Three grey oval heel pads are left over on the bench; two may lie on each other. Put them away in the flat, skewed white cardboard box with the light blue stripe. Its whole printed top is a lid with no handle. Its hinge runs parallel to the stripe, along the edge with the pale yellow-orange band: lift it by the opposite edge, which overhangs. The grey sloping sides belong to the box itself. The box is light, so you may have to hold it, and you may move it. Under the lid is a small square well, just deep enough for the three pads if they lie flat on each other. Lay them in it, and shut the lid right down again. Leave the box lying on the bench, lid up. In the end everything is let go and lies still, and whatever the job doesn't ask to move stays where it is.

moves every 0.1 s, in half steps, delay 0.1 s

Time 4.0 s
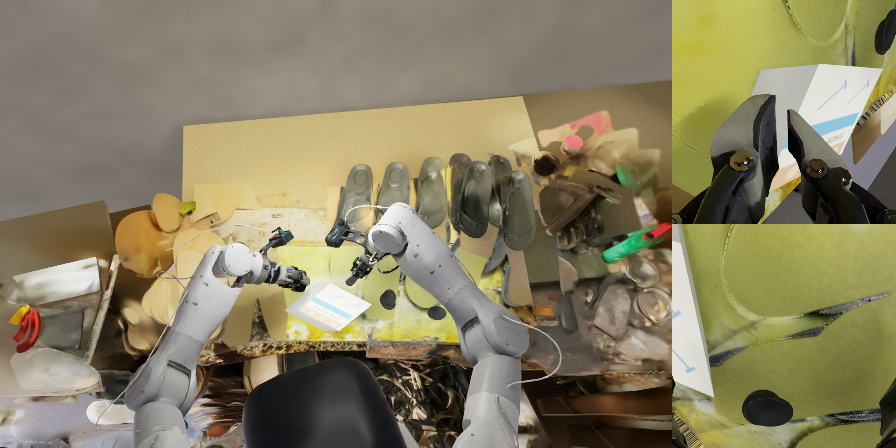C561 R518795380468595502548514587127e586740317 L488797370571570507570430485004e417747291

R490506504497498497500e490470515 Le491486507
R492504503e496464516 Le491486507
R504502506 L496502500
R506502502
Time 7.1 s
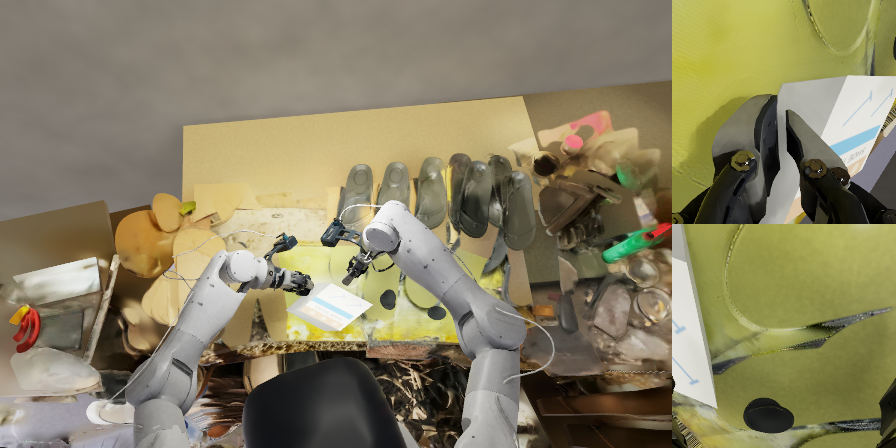C561 R516796381470595501547514587127e584736319 L490804370572569508569429484002e417747292

R518542509512500496500 L496516494
R515554500512498496500 L498514495
R506550491512498496500 L498514495
R497530486507498498500e515498495 L498514495
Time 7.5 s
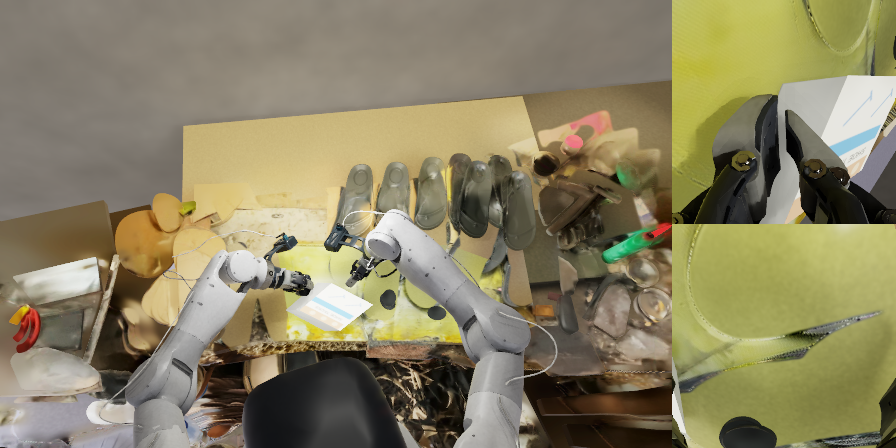C561 R518803383472595509548506588127e587738317 L490804370572569508569429484002e417747292

R493514480e511490500 L498514495
R497496490 L498514495
R495490491 L496514494
R494486489497500501500 L496514494
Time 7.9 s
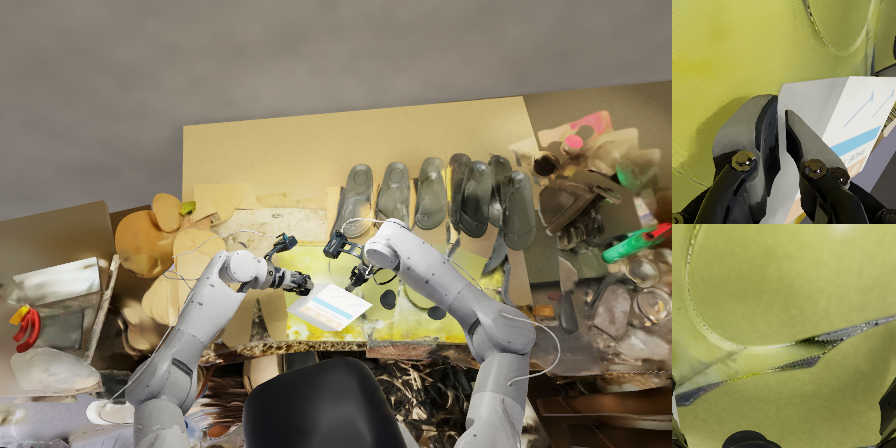C561 R518805381472595511548503588126e589737316 L490804370572569508569429484002e417747292

R492484488495500502500 L498514495
R490480487491498505500 L498514495
R488476487489498506500e496478509 L496514494497500503505
R483470483484498509500e494474510 L496514494497500503505
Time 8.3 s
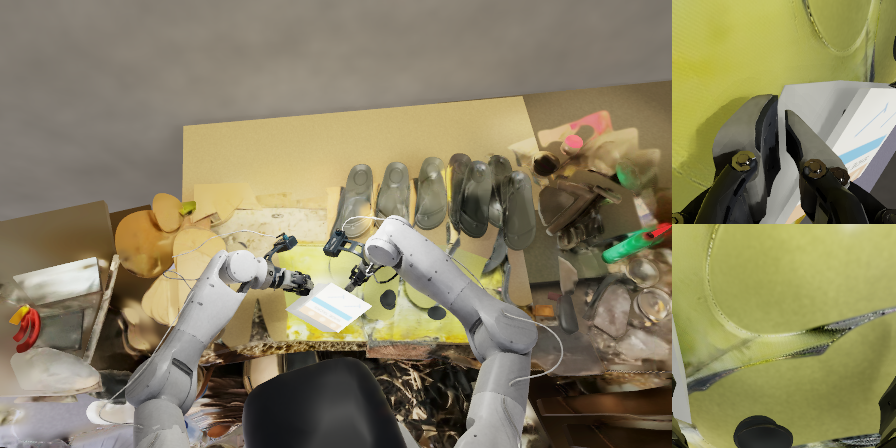C561 R517801378470595507548509587126e589736317 L490804370572569508569429484002e417747292

R483466478481498510500 L498512495497500503505
R479460466484498509500 L498514495499500504505
R473454459486498507500 L498514495499500504505
R470454451491498505500 L498514495497500503505
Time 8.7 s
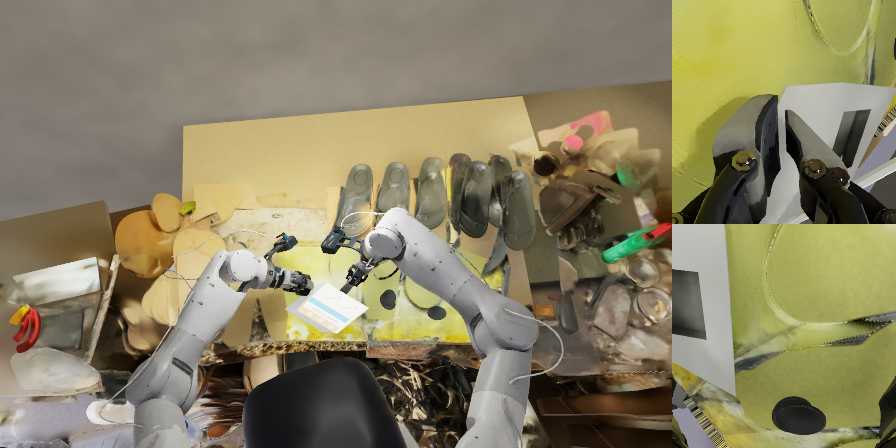C561 R513794372464593494546523586126e589732318 L490804370572569508569430484002e418746292

R471462448e522470498 L496514494497500503505
R473466444e524464499 L496514494499500502505
R489482468 L496514494499500502505
R486490471505498498500 L498514495
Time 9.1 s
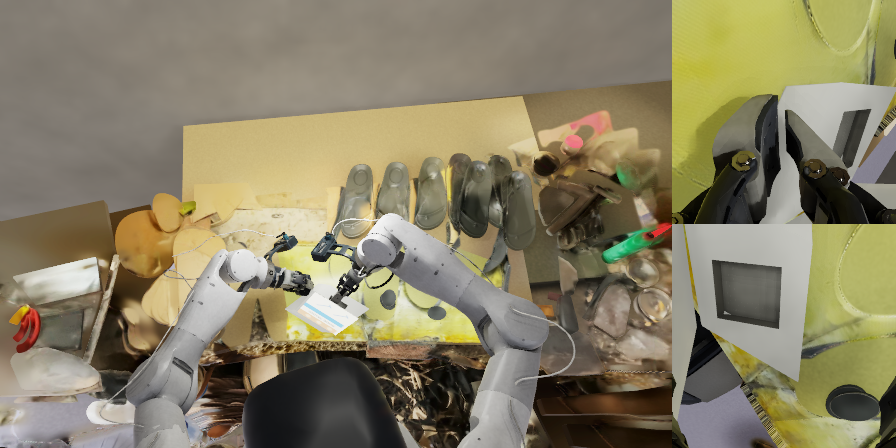C561 R508787362462592492546526585126e592728318 L490804370572569508569430484002e418746292

R483492467508500497500 L498514495497498503505
R480490464508498497500e508476501 L496514494497498503505
R486492471506498496500e506472502 L496514494499500504505
R493494480506498496500 L498514495499500502505
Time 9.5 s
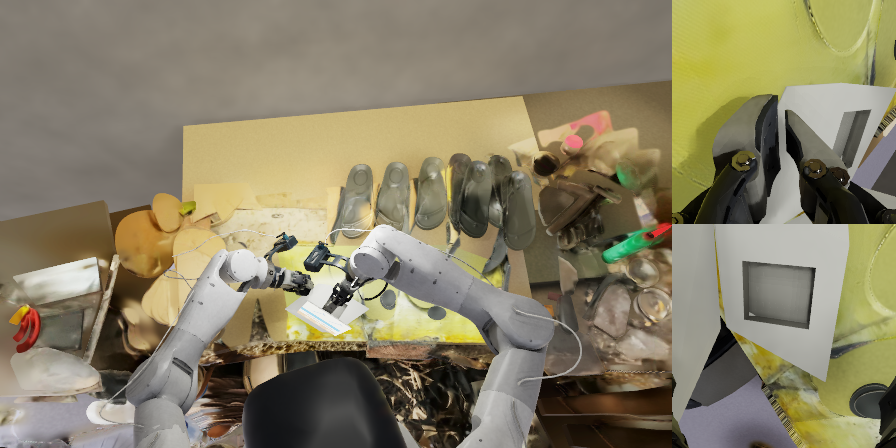C561 R504785356464593496547522586126e594725317 L490804370572569508569430484002e418746292

R492498482 L498514495499500502505
R493500484503500499500 L496514494
R494500487503500497500e499480502 L496514494497500503505
R494500489e499476504 L496514494
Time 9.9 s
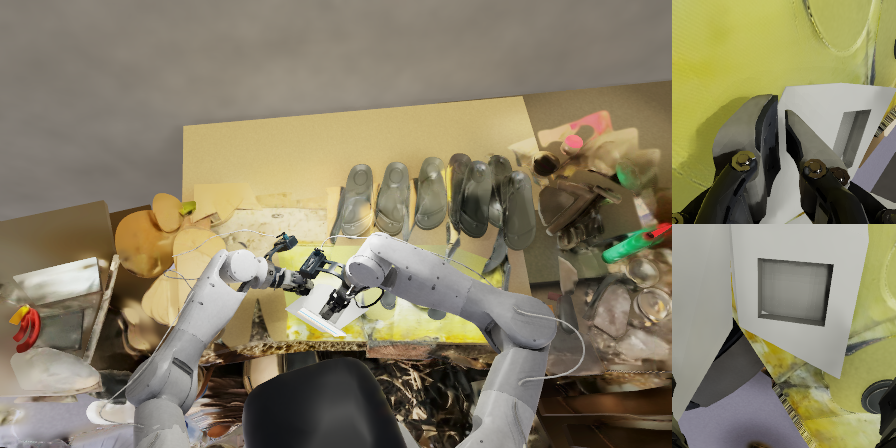C561 R503784353465594498547519586126e594723318 L490804370572569508569430484002e418746292

R496498490503498497500 L496514494497498503505
R493498486503498497500 L496514494
R493500491 L496514494499500502505
R495500496 L496514494
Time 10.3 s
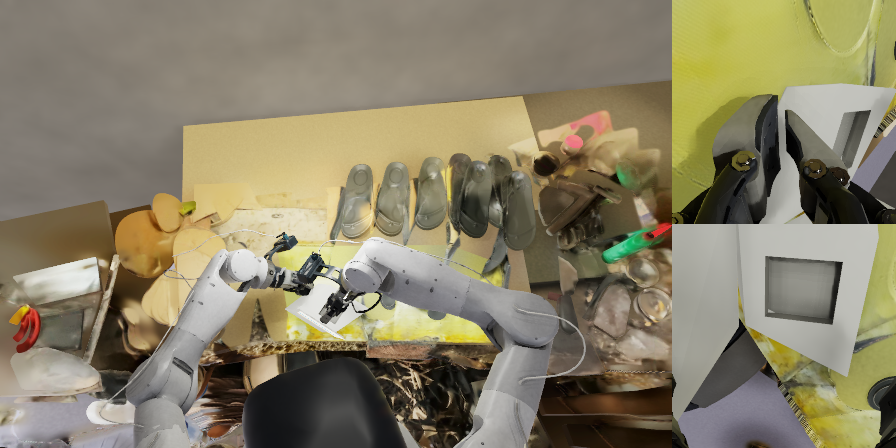C561 R502784351467594500547516587126e594720318 L490804370572569508569430484002e418746292

L496514494497500501505
L496516494497500503505
L496516494497498503505
L496516494
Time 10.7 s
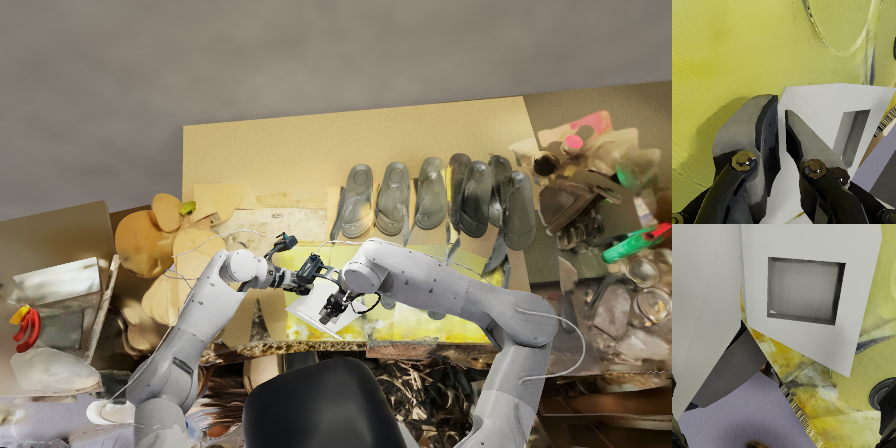C561 R502784351467594500547516587126e594720318 L490804370572569508569429484002e418746292

L496514494499500504505
L496514494499500504505
L496514494499500502505
R513502511501514498500 L487486499499500502507
R525502523501530496500 L477458504497500503507
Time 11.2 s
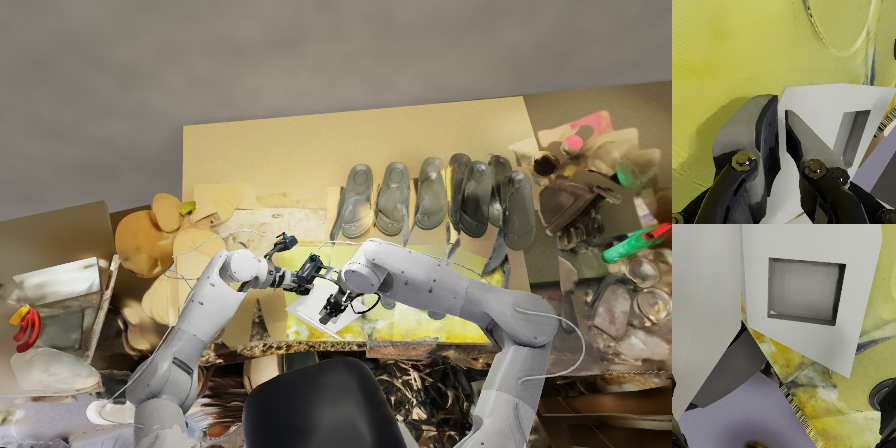C561 R502784351467595501549516586126e594720318 L489804370572569508569430484003e417746292

R519502516501520498500 L483464506499500502505
R520502508499518497500 L480458507503500499513
R531506508500528496500 L465452501500500500512
R528504507499520497500 L468460505500500500508
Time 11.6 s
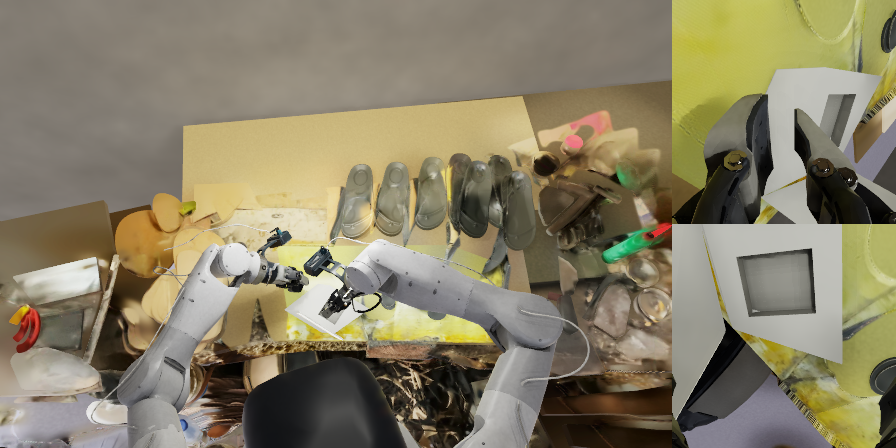C561 R507785354471595507564514576126e596720317 L484797370571570507570430485015e414744292

R525506501499518497490 L465462501500500500518
R532506502500526496490e519490490 L453460494500500500517
R526506500501522498493e516488491 L454464501502498501510
R528506500501522496488 L458466498500500500519
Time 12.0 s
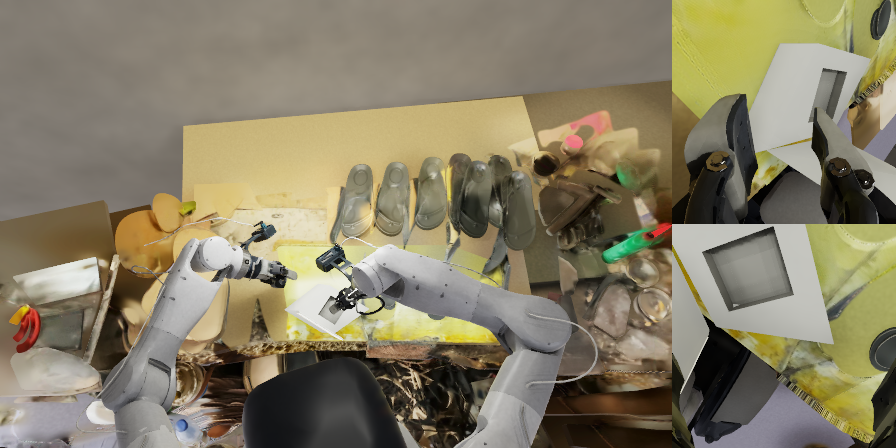C561 R512786355474596511575513564117e600720315 L476789370571570507570430485035e408740290

R534510501500526496489 L453460494500502500518e464470492
R526508500499520497493 L455466499502500501511e466468493
R526508500499522497488 L453470499501500503519
R532510502500528496489 L451464493500500500517
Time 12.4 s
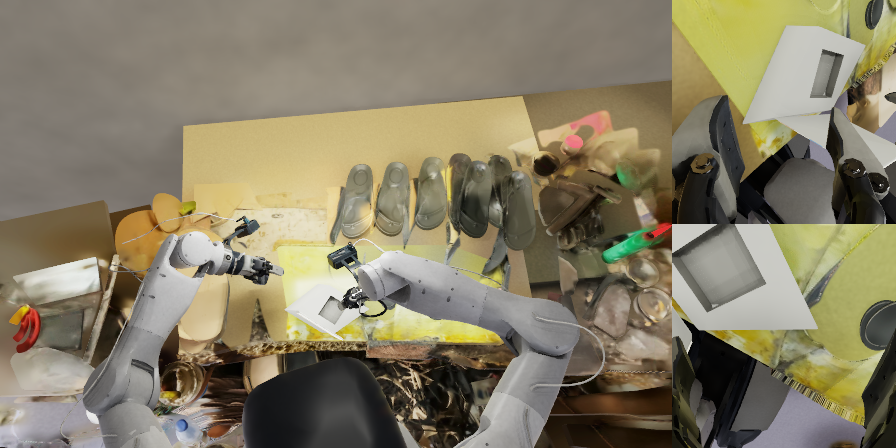C561 R518787355479597516585510551104e603719313 L467782370571570507570430485056e402735289

R528510500499522497493 L456466498500500500510
R528512500499522497488 L480482501
R535514505498532495489 L497496501e491480501
R538516507498534495483 Le489480500
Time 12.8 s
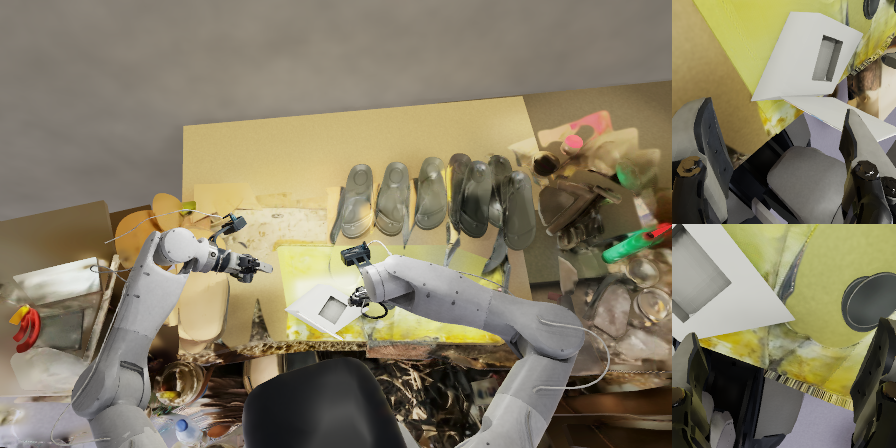C561 R524789356485597519594508534088e605719312 L460777369571570507570430485069e399733288

R539516509500534496488 L496504499
R539516511500536496483
R546514520502536490488
R541508521504526491493e473402504
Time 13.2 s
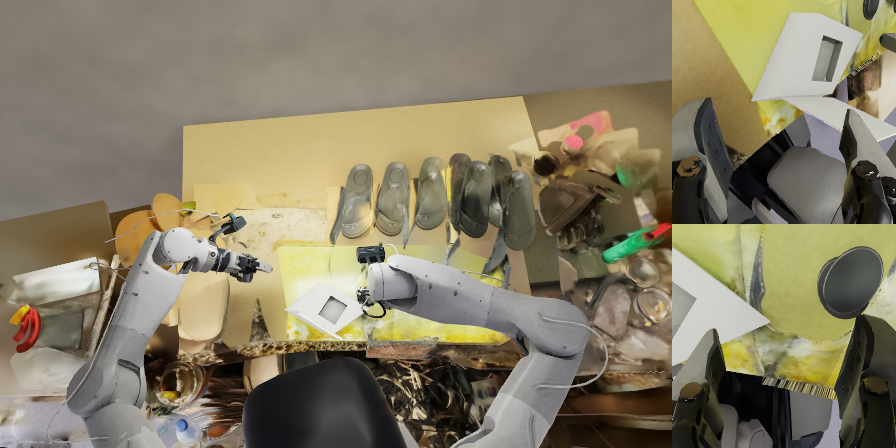C561 R529792356490598519599508511067e605711312 L460777370571570507570430485069e398730288

R545508522504524491500e480438501 Le491482501
R536510517503524493500 Le491480501
R527512513500522494500 L494502500
R514508508499512497500
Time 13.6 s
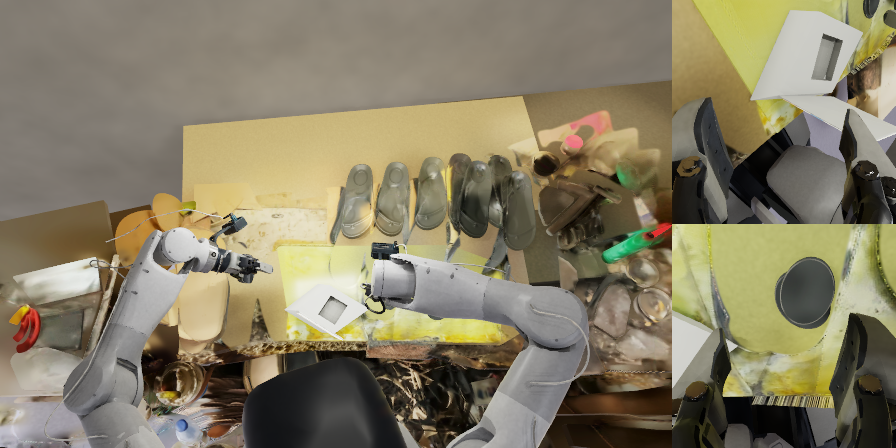C561 R536795359499598521600503493063e600699313 L460777369571570507570431485069e397728288

R510508506501510498500
R509510504501512498500e486486503
R509512504501510496500e485486505
R510510506501510496500 Le493482502
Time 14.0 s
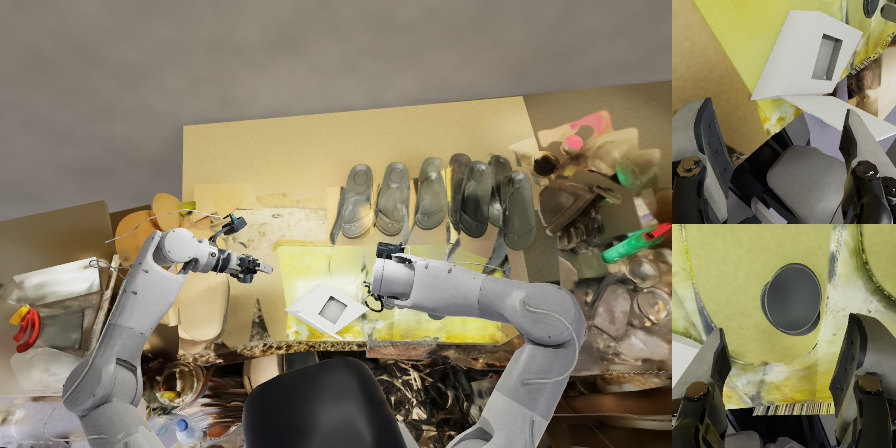C561 R538797360502598521599501485063e598697314 L460777369571570507570430485069e397728288

R509510504501512498500 Le493480502
R507512503498512499500 L496504500
R504508501498506499500
R504504501e486482503
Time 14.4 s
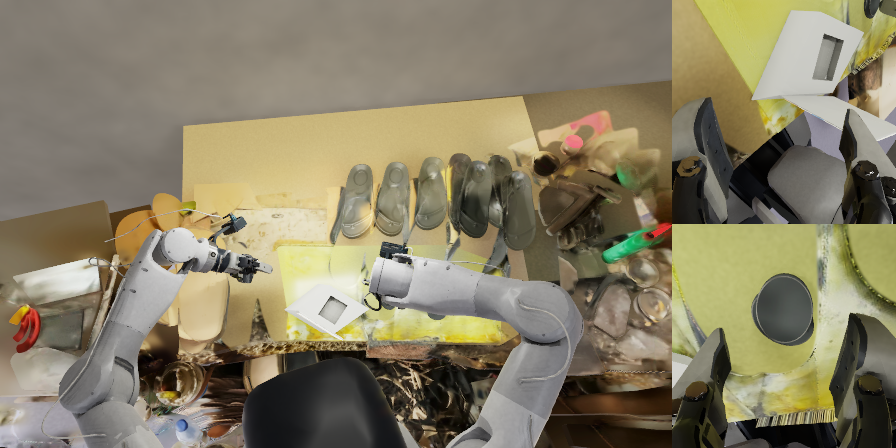C561 R539798361505598521597500477063e596696315 L460777369571570507570431485069e396726289

Re487482501
R505498504
hold
hold
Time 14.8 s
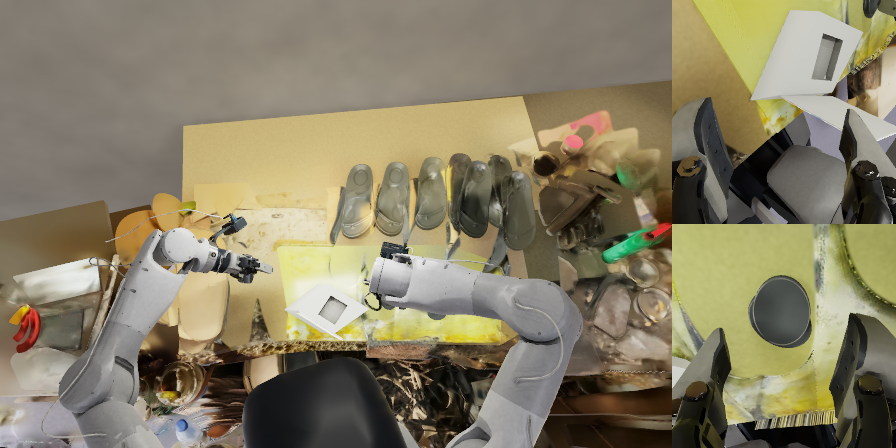C561 R540799361505598521597500477063e595694315 L460777369571570507570430485069e396726289

hold
R500514500
R498524499
R500522496
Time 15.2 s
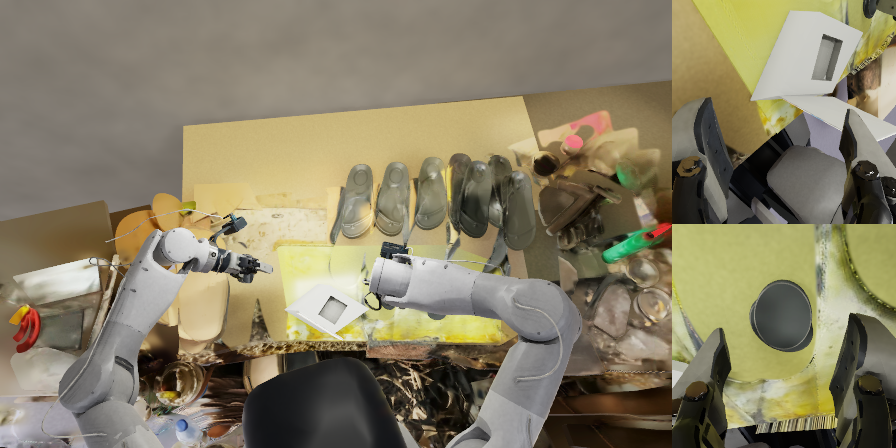C561 R539800361505598521597500477063e594695315 L460777369571570507570430485069e396726289

R499518497500500500494e472478506
R499516497500500500494e465470506
R507510503
R506512502
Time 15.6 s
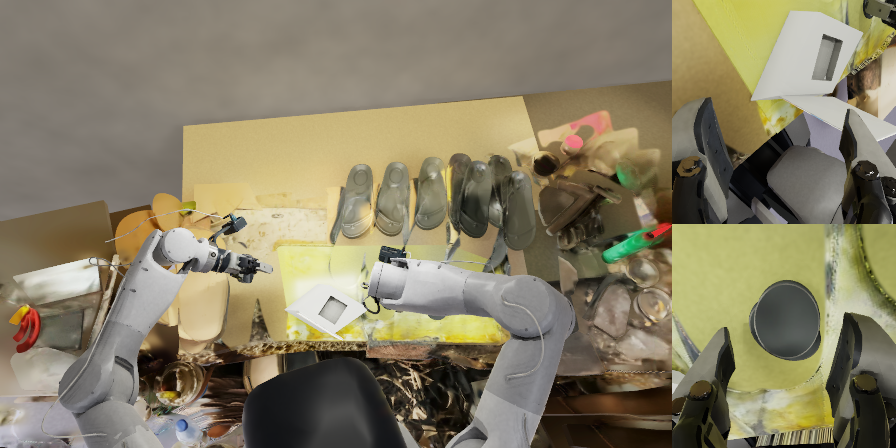C561 R539804360504598521597501477058e590693316 L460777369571570507570430485069e396726289

R502510501e473482504
R501512498e466476504
R507508505
R506508502
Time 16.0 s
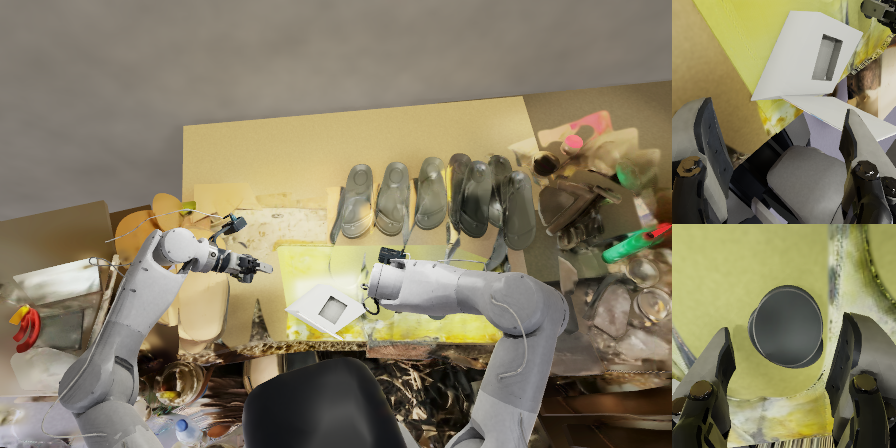C561 R538805361504598521597501477058e586690317 L460777369571570507570430485069e396726289

R506508500e491496501
R505508498
R505506498
R505506498
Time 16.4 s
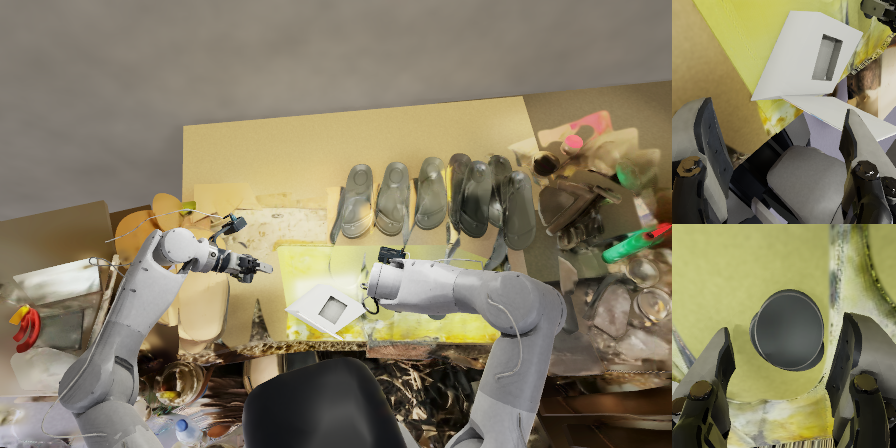C561 R538805361504598521597501477058e585689317 L460777369571570507570430485069e396726289

R505506498
R505508498
R505508498
R505504498
R505502498
R505502498501500498460
R505502498499500497460e487488499
R502504494498500499460e487488499
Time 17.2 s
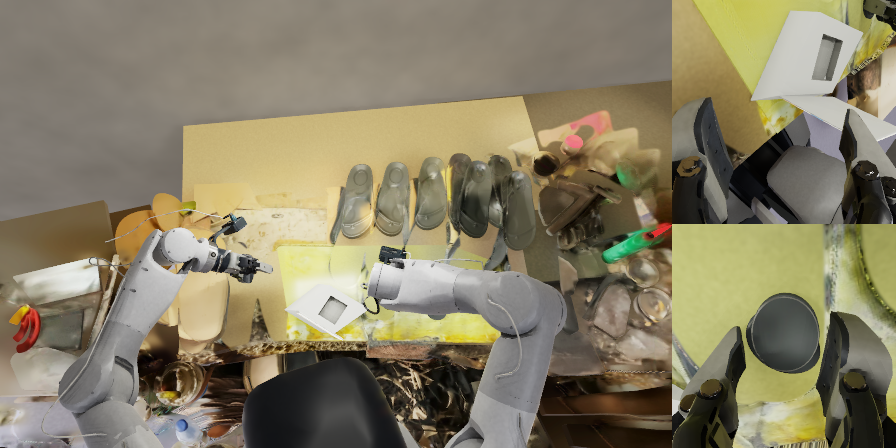C561 R539805361505597522597500477042e584689317 L460777369571570507570430485069e396726289

R500504496497500501462
R500504494497500501463
R502504494500500500463
R485468500500508500490
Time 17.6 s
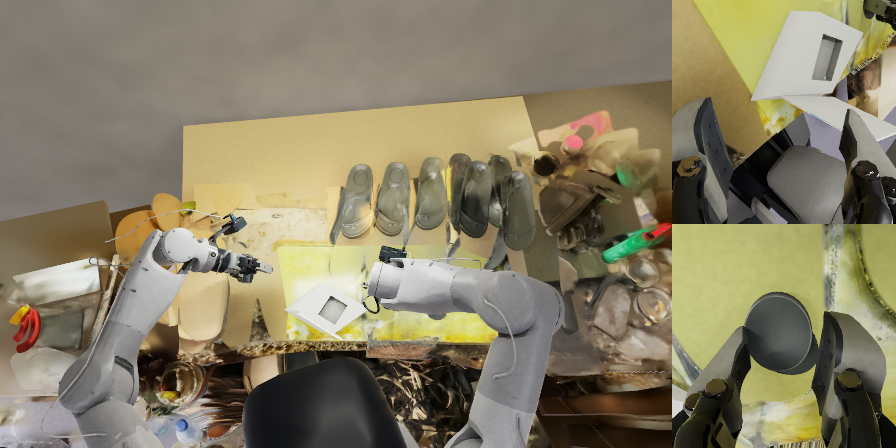C561 R539805361505598521597500477039e583687317 L460777369571570507570430485069e396726289

R469434507497514501490
R444432517502512501490
R435452513504514501490e435466496
R442470505502510501490e429466495
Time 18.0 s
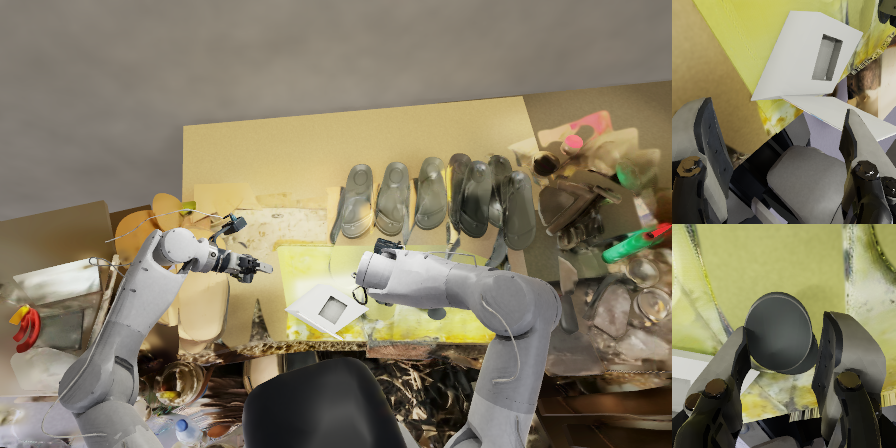C561 R532796362507598519594500467039e579683316 L460777369571570507570430485069e396726289

R447476503503510497490
R441484492503512499490
R439488486500508500490
R442494479500510500490e426480486
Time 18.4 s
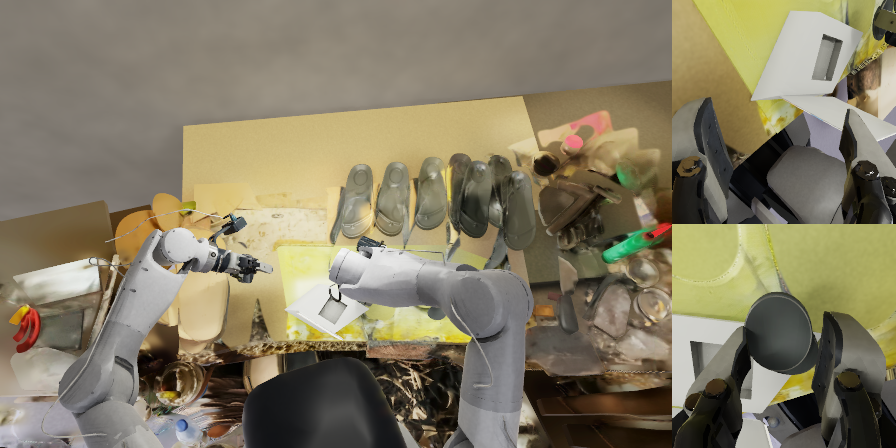C561 R520792361509598519591500459039e566679315 L460777369571570507570430485069e396726289

R442498477500510500490e417476480
R455496482503508497490
R474498494503506497490
R480508492503504499490
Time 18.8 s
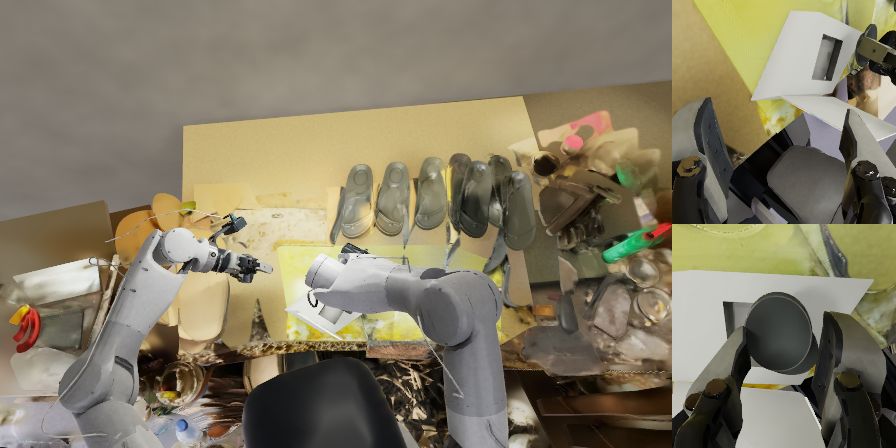C561 R509791356510598518588500452039e553677313 L460777369571570507570430485069e396726289

R480516492500506500490e464502492
R481518488e464504492
R489514496501504498490
R491512496
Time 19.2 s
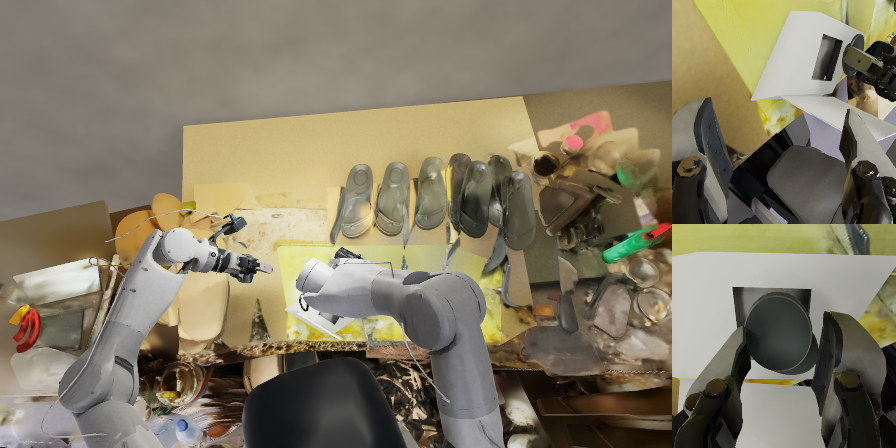C561 R505794354511598518586500450039e547677312 L460777369571570507570430485069e396726289

R493510497500504500490
R493510495
R493510497
R491510494500502500490
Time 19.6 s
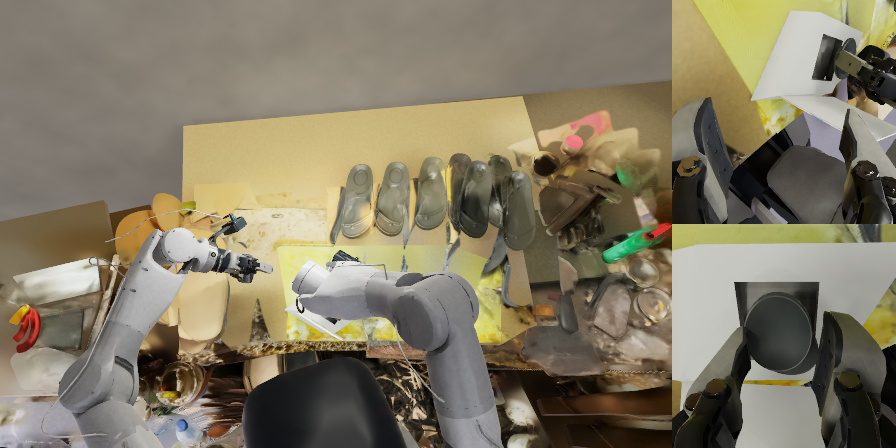C561 R503796353511598518585500448039e545679312 L460777369571570507570430485069e396726289

R494506498
R498504499
hold
hold
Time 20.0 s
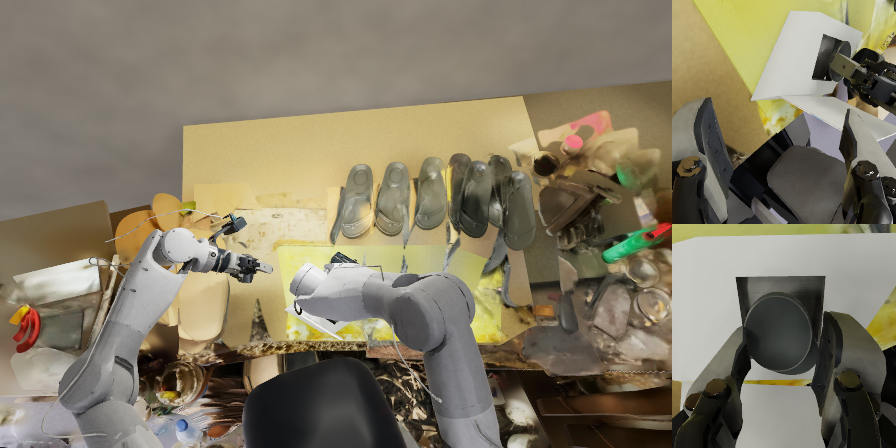C561 R502797352511598518585500447039e544680312 L460777369571570507570430485069e396726289

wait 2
R500510500500496500490
R498522499500492500490
R499522497
R501516498
R500508500500498500514
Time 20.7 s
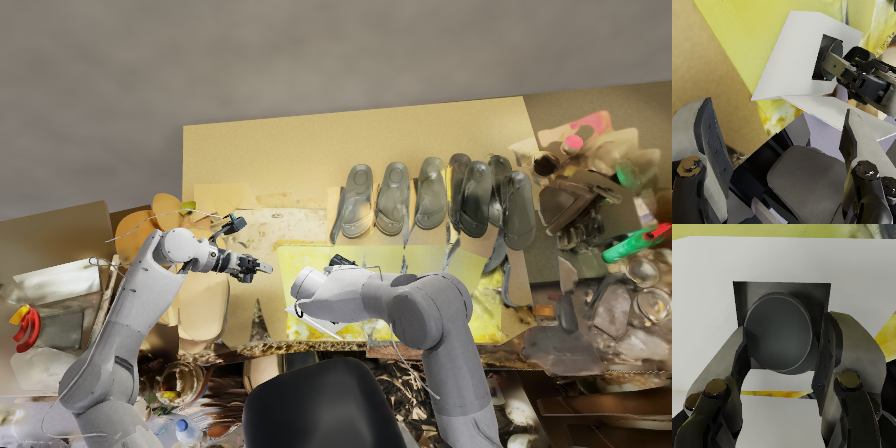C561 R502800352511598518586500450038e543682313 L460777369571570507570430485069e396726289

R500504500500498500506
hold
hold
hold
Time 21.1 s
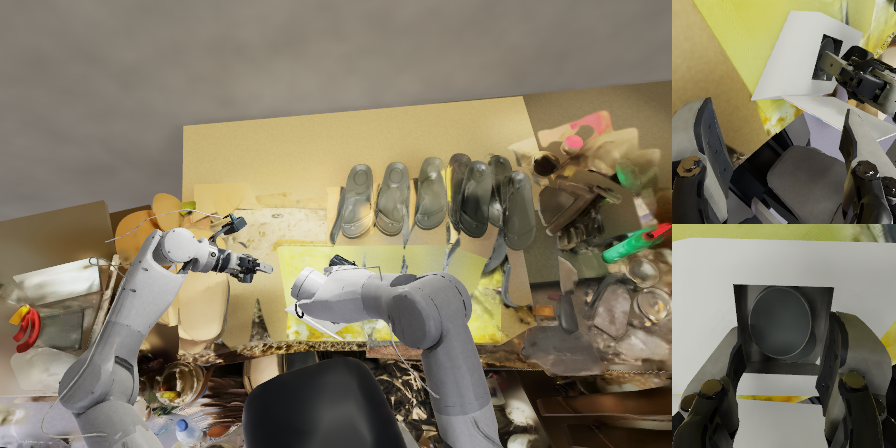C561 R502801353511598518587500450044e543682313 L460777369571570507570430485069e396726289

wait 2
R501484498
R501470498
R523462501502490501500e542472497
R551462501502480501500e564464495
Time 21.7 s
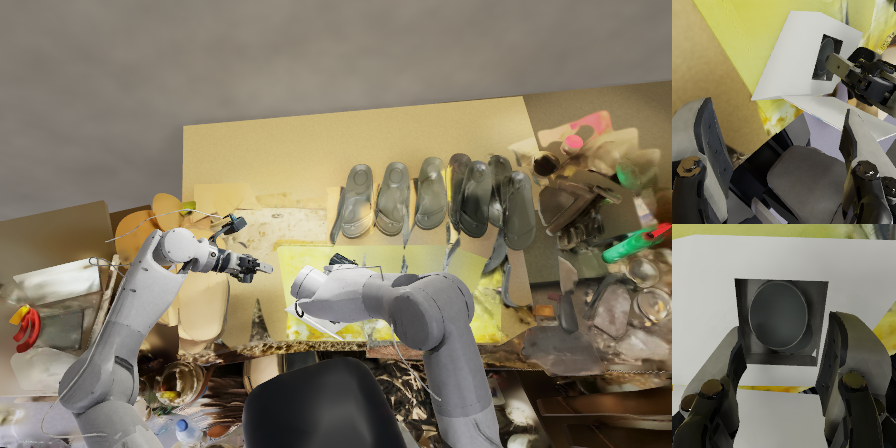C561 R503797353511598519588500452044e545680312 L460777369571570507570430485069e396726289

R553470495500482500500
R557482497500482500500
R566492496500480500500
R570496498500482500500
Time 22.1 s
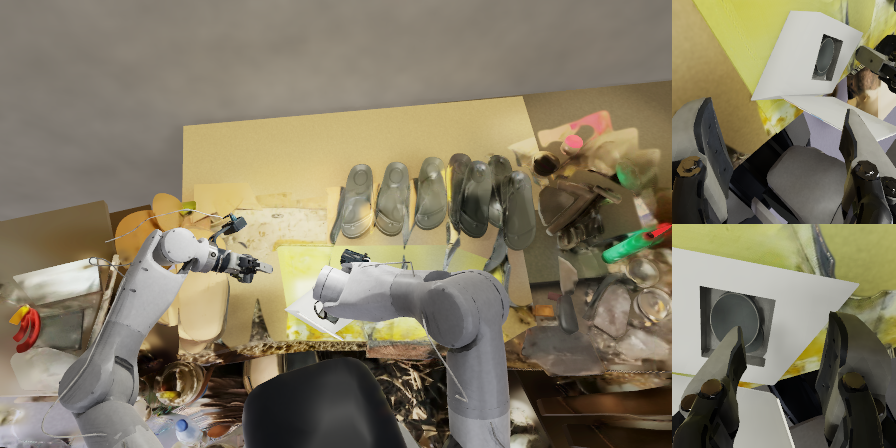C561 R514793353507597522594500467044e557674311 L460777369571570507570430485069e396726289

R568498497500482500505e545476485
R572500496500480500505e547478484
R572500498500480500500
R570502498498482499500
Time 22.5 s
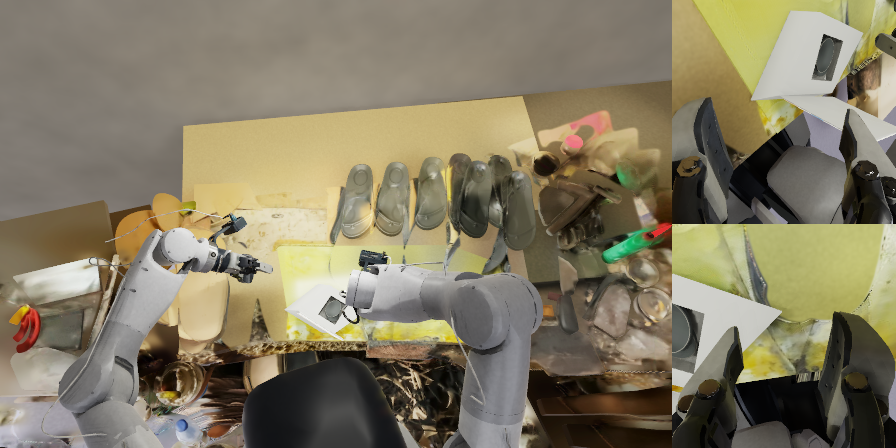C561 R528793353504597523598501482048e567670309 L460777369571570507570430485069e396726289

R572502496500480500500
R568502497500482500500
R571504496500484500507
R572506498500480500507e553498485
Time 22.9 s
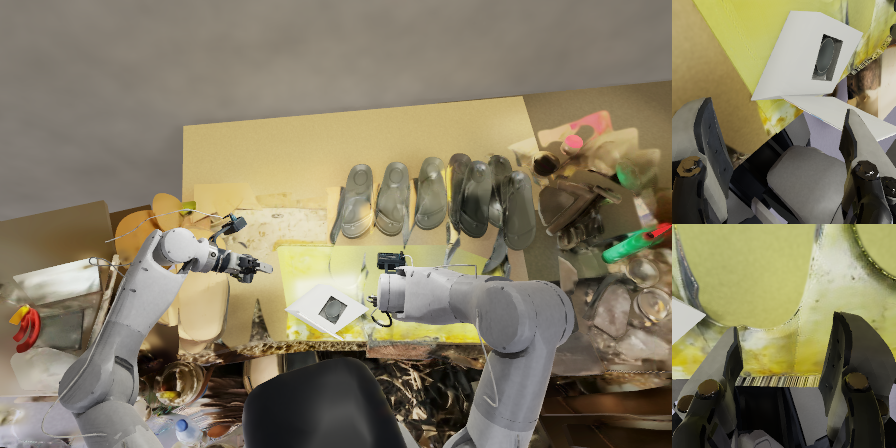C561 R541793353500597523600501498050e576668306 L460777369571570507570430485069e396726289

R570508498501482498500e551500486
R567508499500484500500
R566508496500482500500
R565508498500484500500
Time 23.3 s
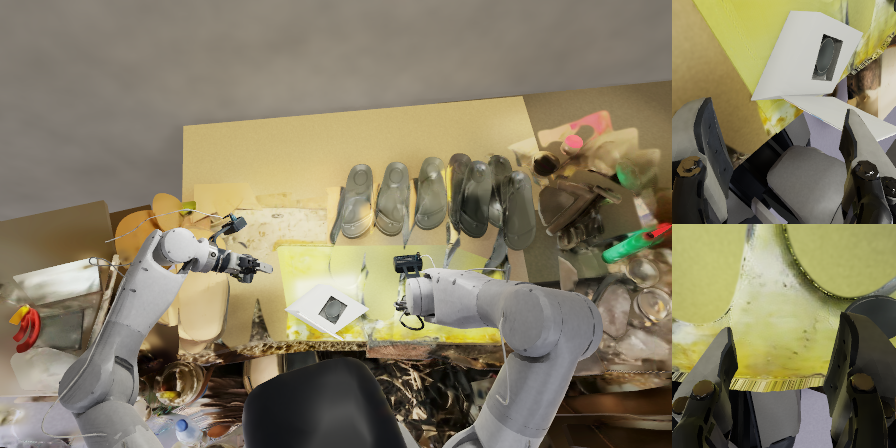C561 R555795353497597524599500514055e585668304 L460777369571570507570430485069e396726289

R540506497500490500500
R532508500500494500500
R528510500502490501500
R530512501500492500500
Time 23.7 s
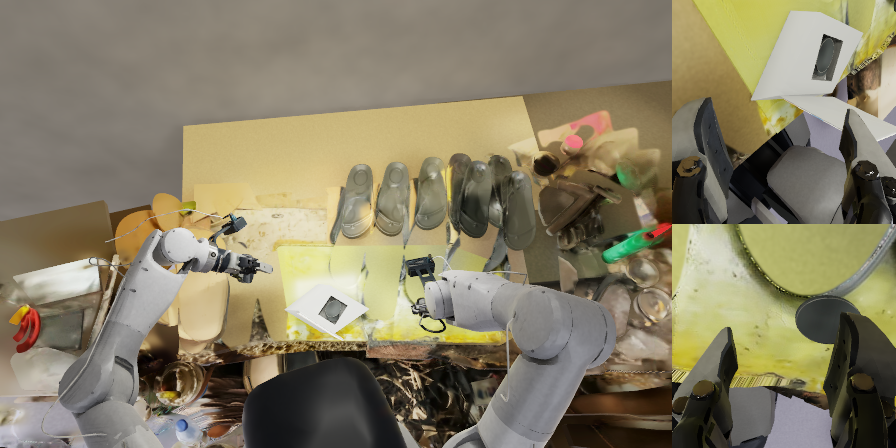C561 R563797352495597523597500523055e589668302 L460777369571570507570430485069e396726289

R523510501500494500500
R519508501e518508498
R515508500500496500500e518508498
R513506501
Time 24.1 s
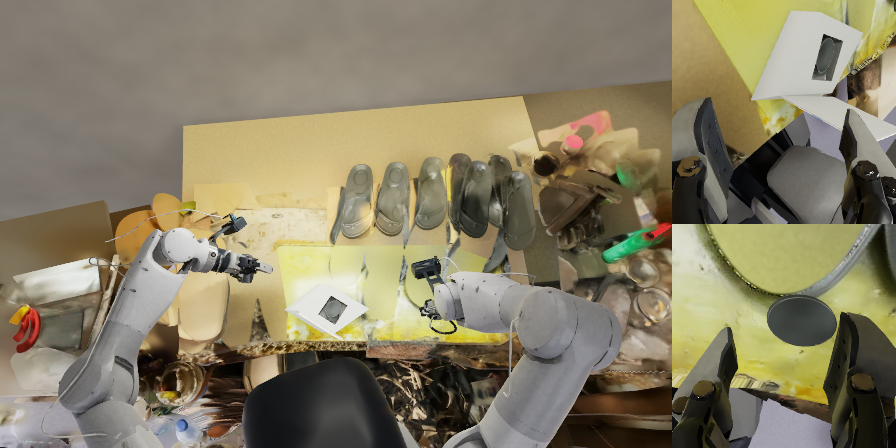C561 R568799352494597523596500528055e591669302 L460777369571570507570430485069e396726289

R513506501500498500500
R513506501502496501500
R511506500
R506502500
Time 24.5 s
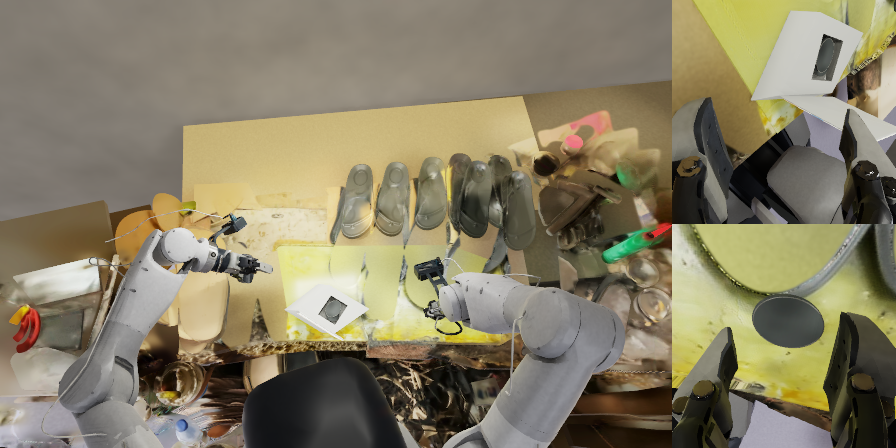C561 R570800352493597523595499531055e592670302 L460777369571570507570430485069e396726289

hold
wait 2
R501508503
R501516503
R500518500
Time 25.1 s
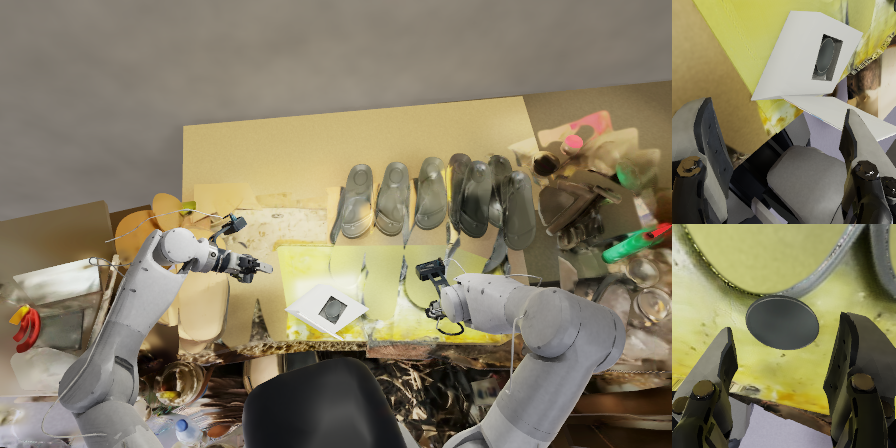C561 R571801352493597524595500530055e593671302 L460777369571570507570430485069e396726289

R500514500
R499512502
R499510504
R499510502
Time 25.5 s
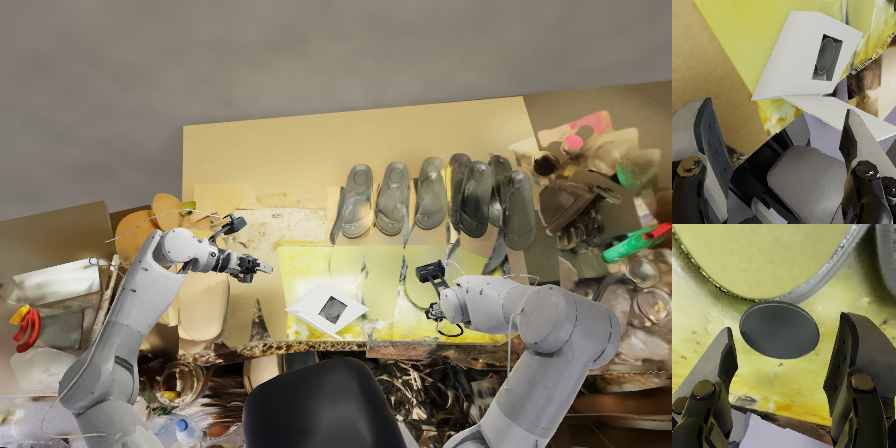C561 R571804352493597523595500530055e593673304 L460777369571570507570430485069e396726289

R497510501
R497508501
hold
hold
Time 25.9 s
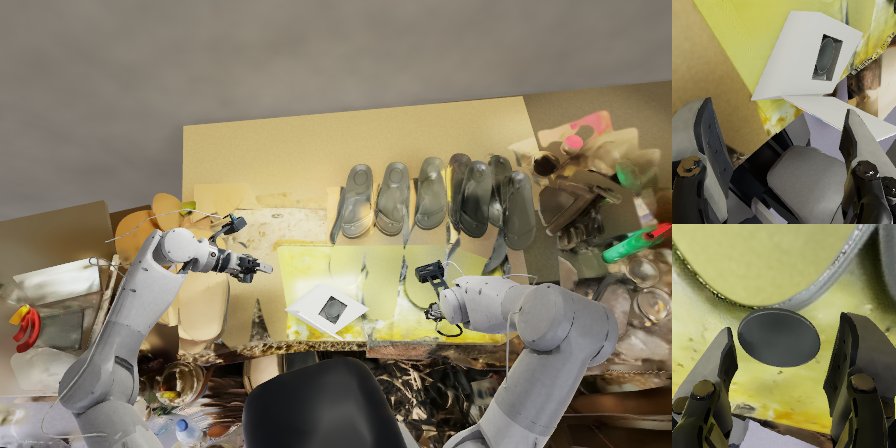C561 R571805353493597524595500530055e593674305 L460777369571570507570430485069e396726289

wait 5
R499500497
hold
R499500497498498499460
R499500497498498499460
R501498498500500500460
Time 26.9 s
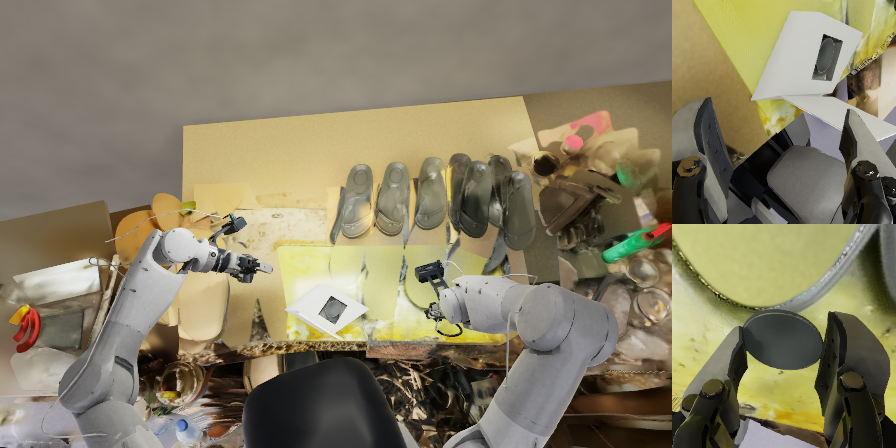C561 R571805353493597524595500531042e593674305 L460777369571570507570430485069e396726289

R498498499500500500460
R498500499500500500460
R500500500500500500460
R472466500500486500490
R446432500500472500490
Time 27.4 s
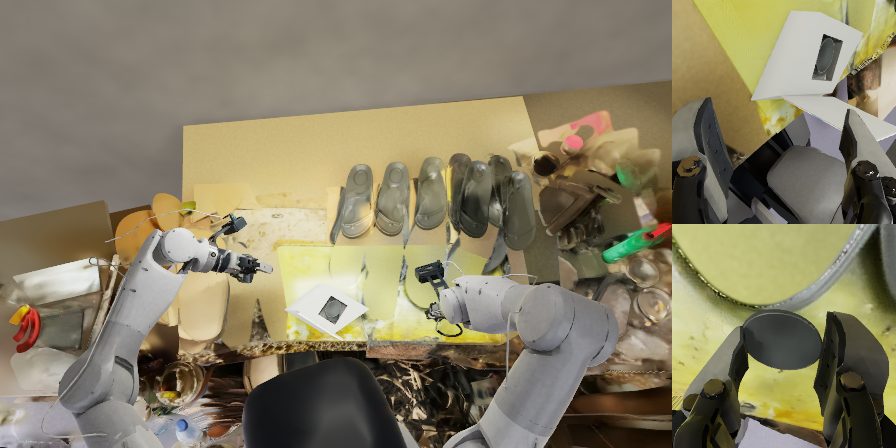C561 R571804352492597523595500533042e592673304 L460777369571570507570430485069e396726289

R429438506502470501490
R429462504502476501490
R427476499500478500490e482494502
R426480501500476500490e483498506
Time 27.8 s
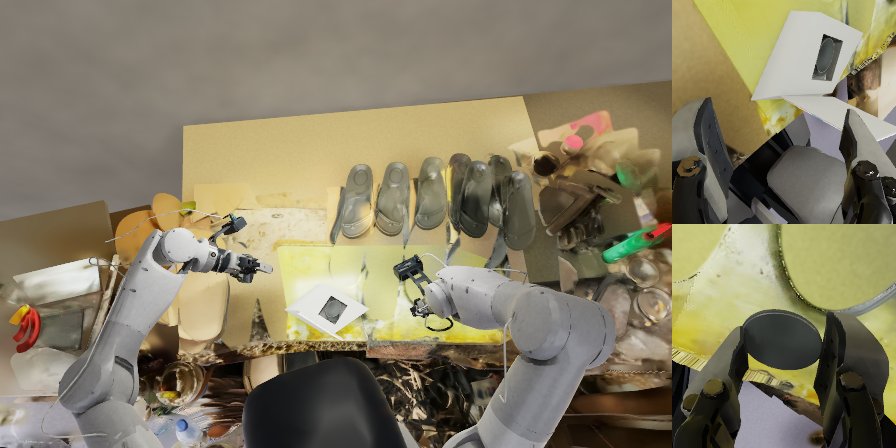C561 R558795353488597521587500549042e587667302 L460777369571570507570430485069e396726289

R424484502501476503490
R425488500500478500490
R425492500500478500490
R422492501500476500490
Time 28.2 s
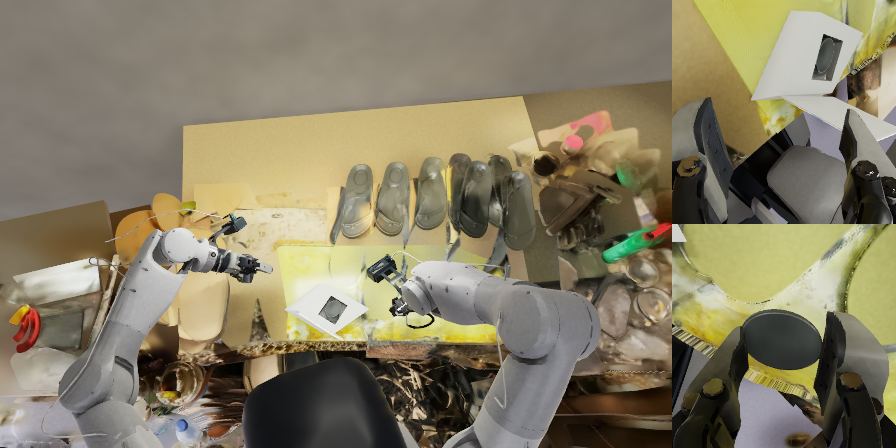C561 R543792353485597519578500563042e582667304 L460777369571570507570430485069e396726289

R426494501500476500490
R425494500500476500490e478514517
R425498500500478500490e479518520
R420498501501478503490
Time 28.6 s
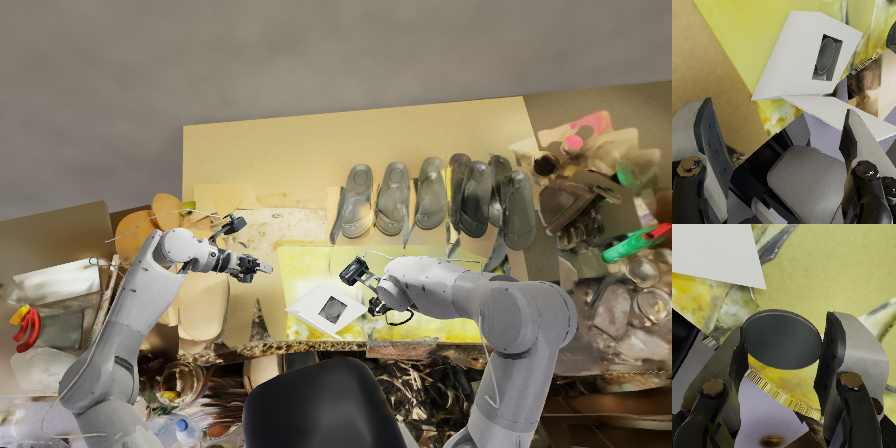C561 R528790353482597516566500575042e575668307 L460777369571570507570430485069e396726289

R423500500499476502490
R425502498500478500490
R434504499500480500490
R453504499500486500490e483518515
